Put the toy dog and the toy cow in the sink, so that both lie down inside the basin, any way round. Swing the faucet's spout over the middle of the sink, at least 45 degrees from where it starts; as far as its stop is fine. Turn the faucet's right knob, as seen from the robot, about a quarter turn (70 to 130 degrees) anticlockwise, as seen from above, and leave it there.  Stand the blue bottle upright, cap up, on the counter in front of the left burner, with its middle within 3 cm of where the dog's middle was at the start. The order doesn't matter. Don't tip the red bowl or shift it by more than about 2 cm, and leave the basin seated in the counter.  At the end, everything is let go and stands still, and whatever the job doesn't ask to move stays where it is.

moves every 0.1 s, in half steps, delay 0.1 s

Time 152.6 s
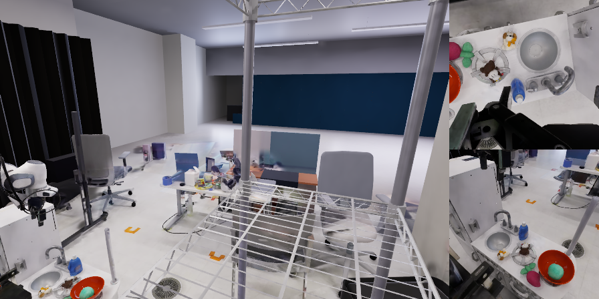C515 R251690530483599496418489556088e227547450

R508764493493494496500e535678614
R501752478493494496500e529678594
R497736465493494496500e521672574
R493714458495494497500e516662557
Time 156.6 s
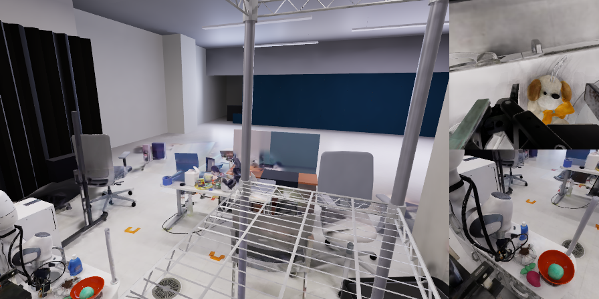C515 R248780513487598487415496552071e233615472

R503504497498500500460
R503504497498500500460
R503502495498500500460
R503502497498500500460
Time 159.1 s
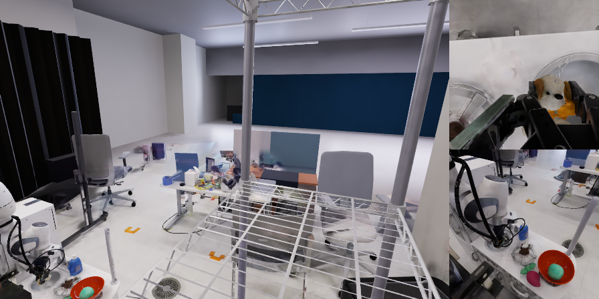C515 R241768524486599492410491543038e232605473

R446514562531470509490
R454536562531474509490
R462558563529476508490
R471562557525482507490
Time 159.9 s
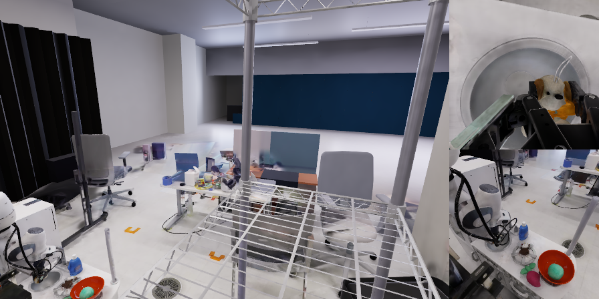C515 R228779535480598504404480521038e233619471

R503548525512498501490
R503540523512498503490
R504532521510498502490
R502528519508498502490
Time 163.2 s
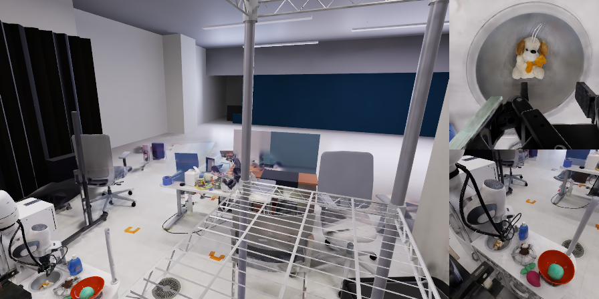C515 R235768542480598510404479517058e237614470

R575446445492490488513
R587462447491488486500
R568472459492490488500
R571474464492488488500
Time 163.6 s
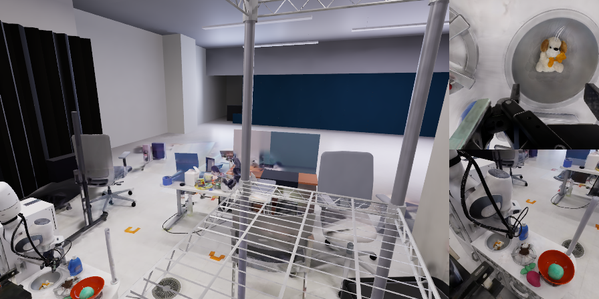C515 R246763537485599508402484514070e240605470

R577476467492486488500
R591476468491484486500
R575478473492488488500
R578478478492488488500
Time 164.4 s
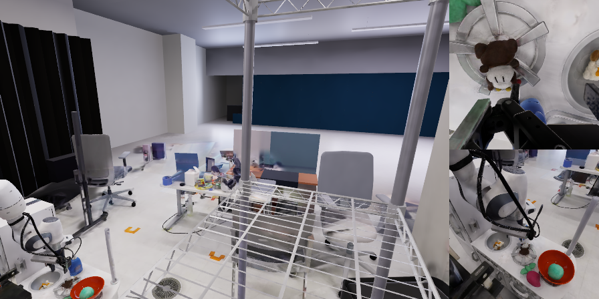C515 R266761532494600503400494505070e243603468

R547484490495492493500
R539486490495492493500
R537488492495492495500
R534488493495494495500
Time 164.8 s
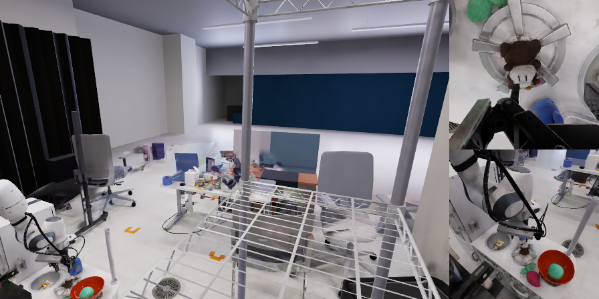C515 R272760531497600502400496502070e245603468

R532488495495494495500
R532490495495494495500
R530490494495494493500
R528492494497494495500
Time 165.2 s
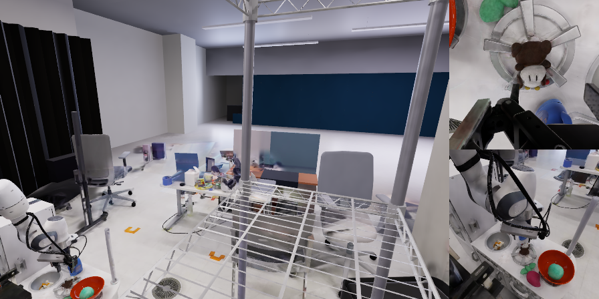C515 R275759531497600501400497501070e245603467

R522492494497496495500
R517494496497496495500
R513494497
R511494496
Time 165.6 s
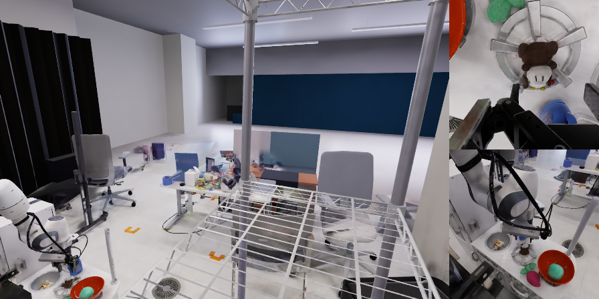C515 R277759531498600501400498500070e246603467

R511494496
R511494496
R509494498
R506494499
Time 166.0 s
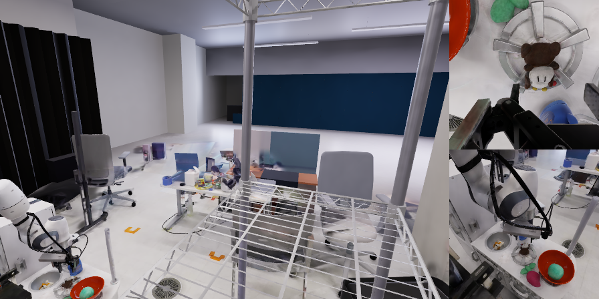C515 R278759530499600501400499498070e246603467

R502494498
R500496500
R498496500
R498496500
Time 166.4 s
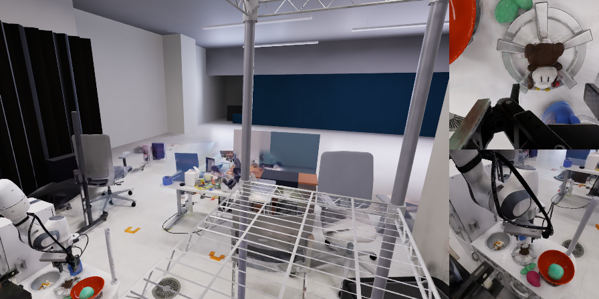C515 R278759530500600500400500498070e246603467

R498496500
hold
hold
hold
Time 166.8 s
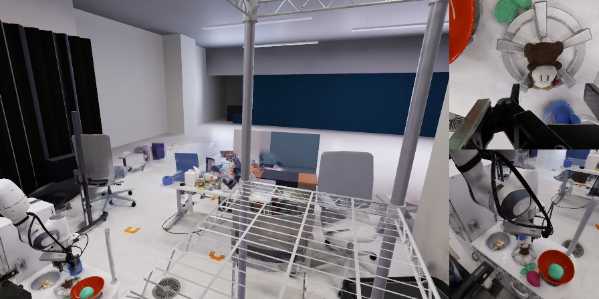C515 R278758530500600500400500499070e246603467

hold
hold
hold
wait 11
R500524498
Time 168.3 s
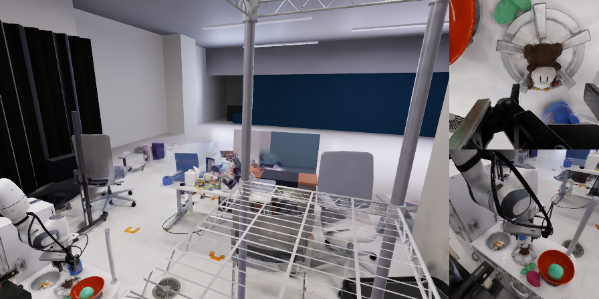C515 R278758530500600499400500499070e245603467

R500548498
R502548498
R503562503
R508566510
R511566517
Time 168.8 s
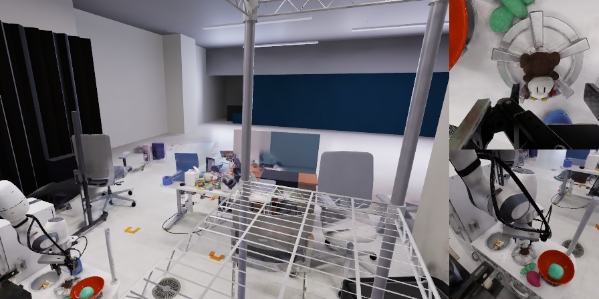C515 R277762528499600498400499499070e245605467

R513558517
R512554519
R512550519
R511546517
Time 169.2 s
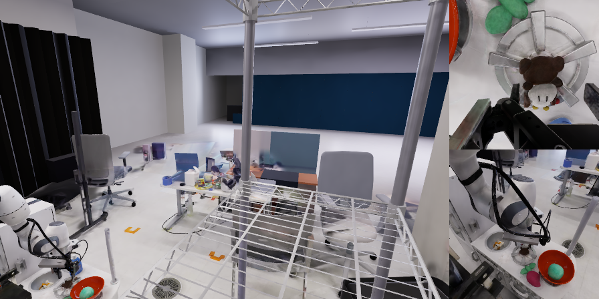C515 R277768528499600498400499499070e245611467

R511544515
R509544514
R509538514
R510536512
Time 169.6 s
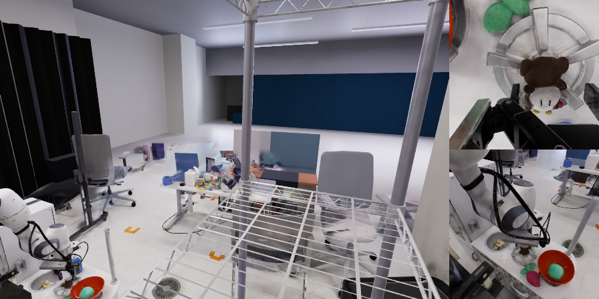C515 R277771528500600499400500499070e245615466

R508534512
R508530510
R508526510
R506524510
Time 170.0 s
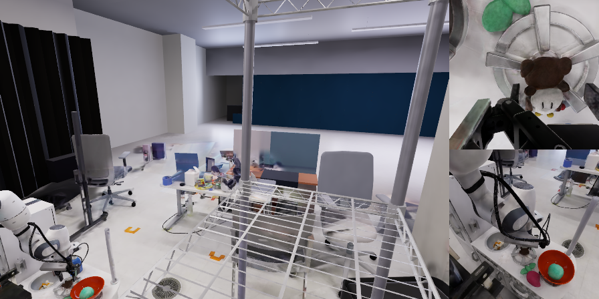C515 R277772529500600499400500499070e245617466

R506522510
R508518510
R510512512
R510504512502500500460
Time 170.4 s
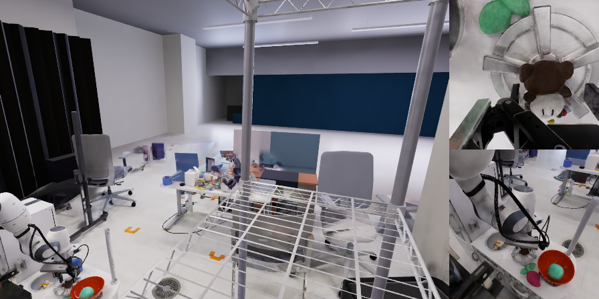C515 R277775528500600499400500499070e245619466

R506498510502500500460
R503494507502500500460
R500494502502500500460
R496496499500500502460
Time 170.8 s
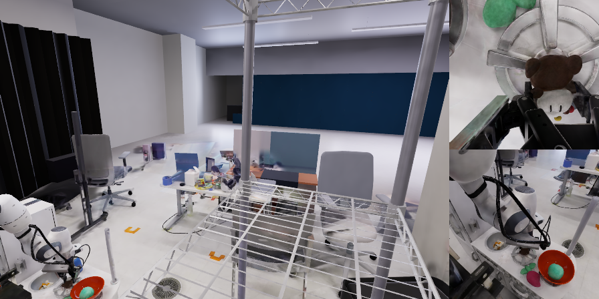C515 R279775530501600500400500499039e244621465

R495498497500500502461
R495498495500500502466
R495500495500500502472
R495500495500500502473
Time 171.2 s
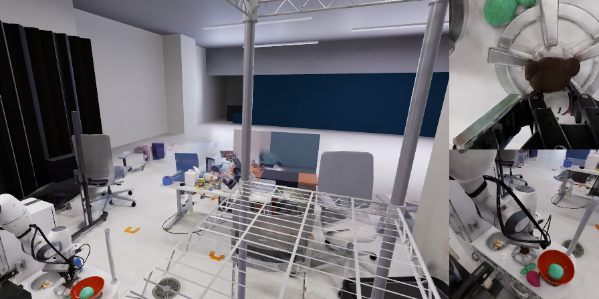C515 R279775530500600500400500499027e245621465

R495500495500500502473
R495500495500500502473
R495500493
R495500495
R497500495
R497500493
R497500493
R497500495
R497500495
R497500495
R497500495
R497500495
R497500495
R497500495
R497500495
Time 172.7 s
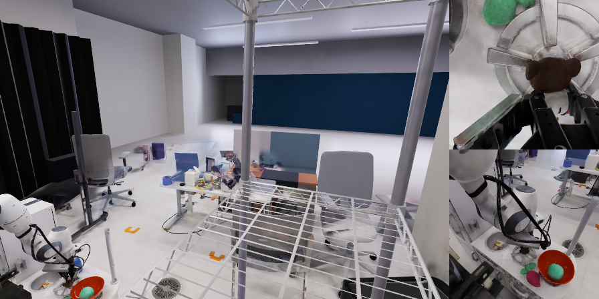C515 R279775530500600500400500499026e245621465

R497474495
R497448495
R493416496
R491388502
R463392508503500503490
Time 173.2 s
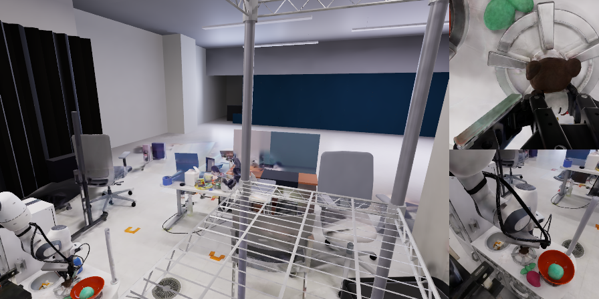C515 R278770529499600499400499499026e245615466

R434408512505500505490
R430436510505500505473
R420462509507502506471
R418480511507502504471
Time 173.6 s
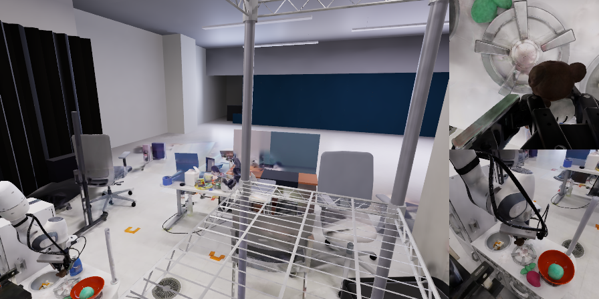C515 R269761531494600499400494498030e245605467

R425488515507504504471
R420492520509504504490
R419490524509504504490
R427490525510506502473
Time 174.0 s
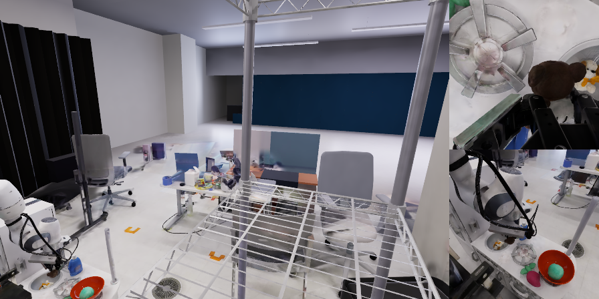C515 R256762531489599501401489497026e243603468

R427494525509506504474
R425500527507506504475
R433504525508508502490
R441526526508508502490
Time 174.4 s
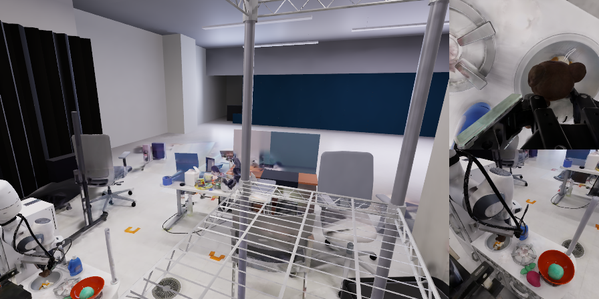C515 R243762533484599502401485495025e241603469

R447550526508508500490
R464552523508510500490
R482572527509510498490
R496582530509510496490
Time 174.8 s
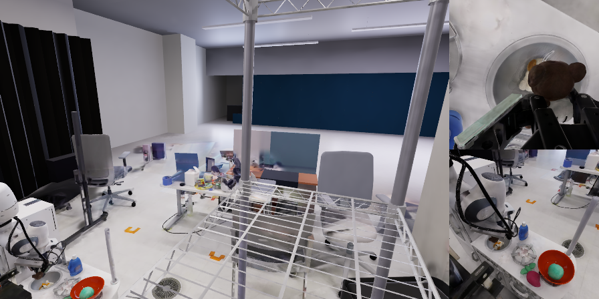C515 R235768532482598503402482495025e239608470

R505576534507510495490
R508576537508508493490
R510570537508508493490
R510562537508506493490
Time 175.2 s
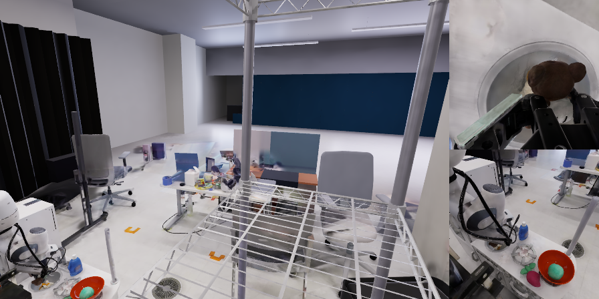C515 R234777532481598503402482496025e238617469

R511554533507506495490
R512546531505506495490
R512538529505504495490
R511532527505504495490
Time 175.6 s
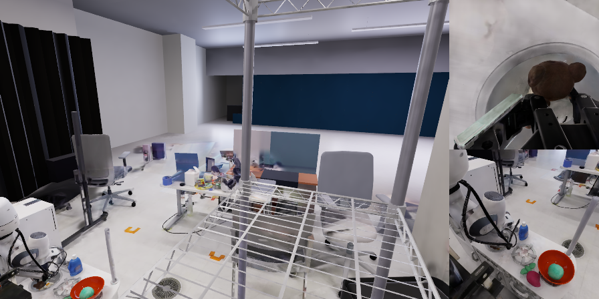C515 R234783533482598505402482497025e236624468

R509530526503504495490
R507528524
R508522522
R508520520
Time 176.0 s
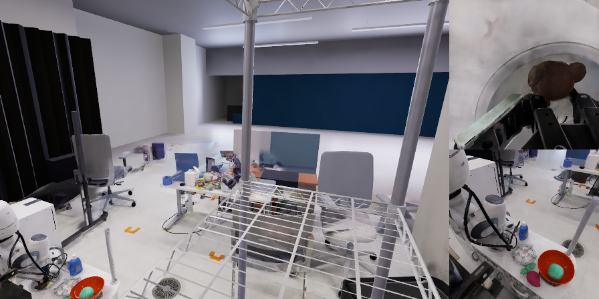C515 R234786533482598506402482497025e236628467

R508520520
R508516518
R508512518
R508510518501502496531
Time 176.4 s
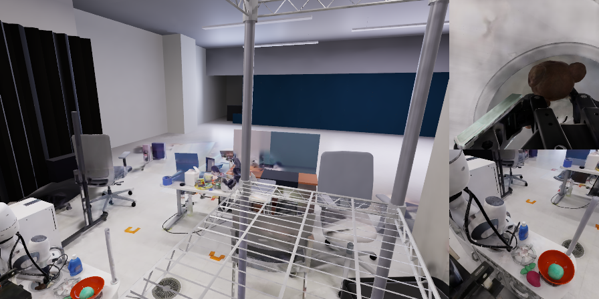C515 R234788534482598506402483498025e235629467

R508508518501502496531
R508506518501502496531
R506506518503502497521
R507506514501502496512
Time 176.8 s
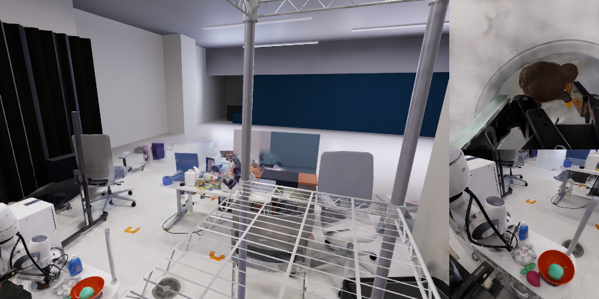C515 R235788534482598506402483498049e235630467

R505506507
R505506503
R504504501
R504500499
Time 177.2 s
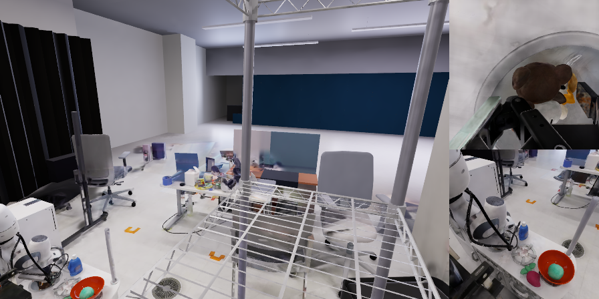C515 R235789536484598507401484498056e234632467

R502498498
R503498497
R500498498
hold
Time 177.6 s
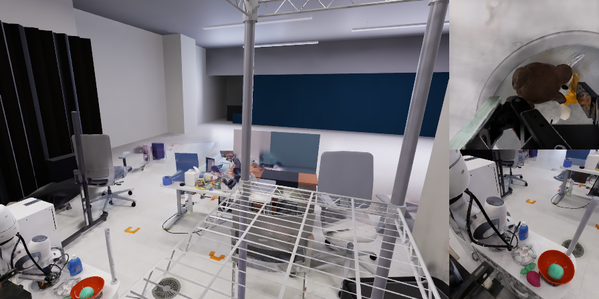C515 R235789536484599506401484498056e233632467

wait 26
R502470498
R504442499
R509398498
R513364497
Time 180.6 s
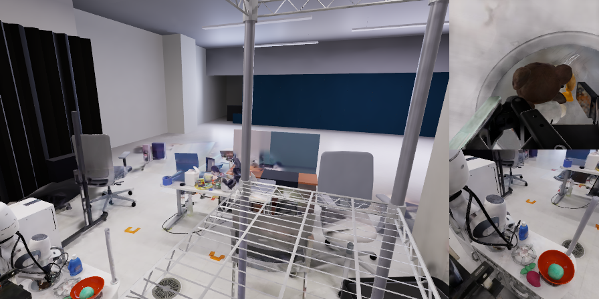C515 R235784536484599506401484498056e235625468

R519342498
R524332495502500498500
R545346510505500495516
R567364523508500491516
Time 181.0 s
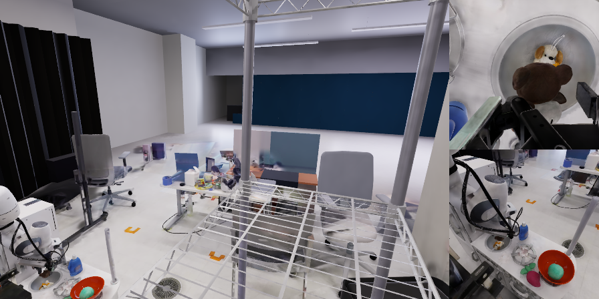C515 R239766538484599506401484498058e238609470

R578404535510500490512
R585440541509498488500
R584468545509498488500
R560488535506496489500
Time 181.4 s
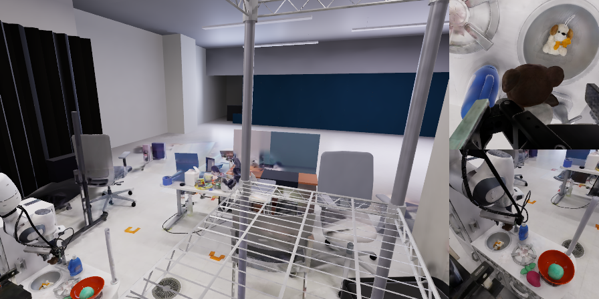C515 R250750543489599510401489499073e241596469

R562494546506496489500
R562494554508494490500
R565494561508494490500
R561498558508494491500
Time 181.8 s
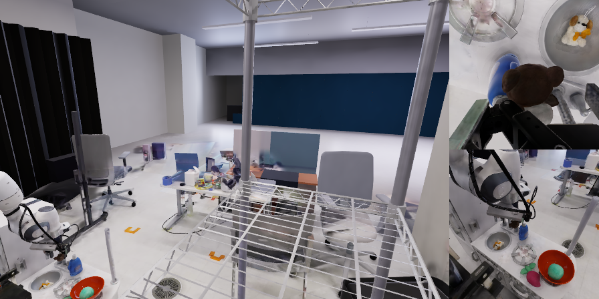C515 R259746547494599513400494498073e242595469

R548504551506494493500
R543510546506494493500
R538516543506494493500
R534518540505494495500
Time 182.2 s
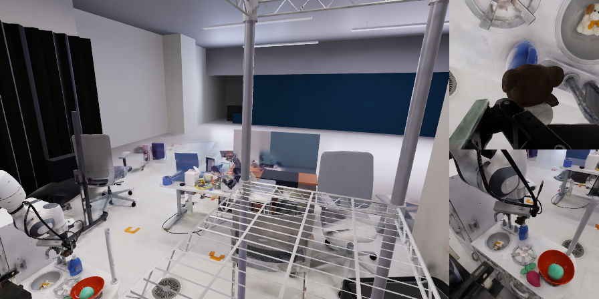C515 R265744551496599514400496499073e242596469

R530518539505494495500
R526516538505494495500
R527514536507494495500
R527514536505492495500
